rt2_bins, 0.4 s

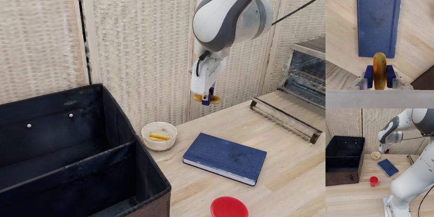R 442 39 193, -1 0 -100, -55 83 1, 21. Camera -89 508 559, 74 -46 -50, -52 -85 0

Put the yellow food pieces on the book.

0 95 103 59 128 129 119 202
